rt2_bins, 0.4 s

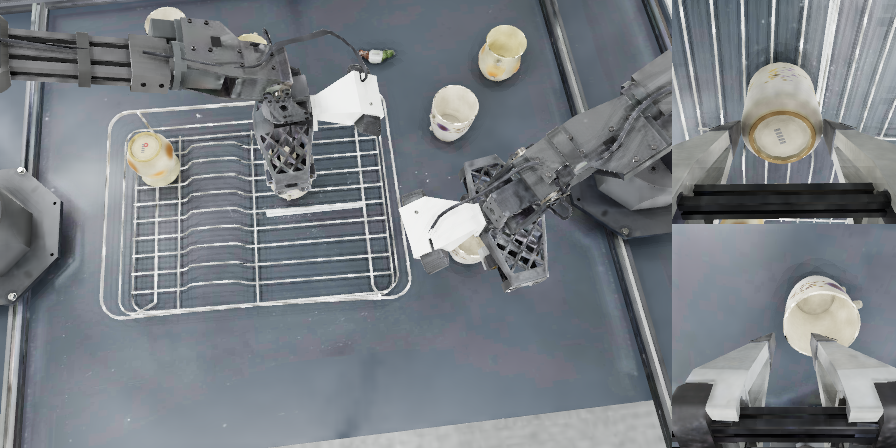R -107 -207 107, 0 0 -100, 99 17 0, 27. L 48 34 92, 0 1 -100, -100 -5 0, 61. Camera -298 -9 794, 33 -2 -94, -11 -99 -2

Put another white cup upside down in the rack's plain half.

0 128 128 127 128 128 128 146 128 128 128 128 128 128 169
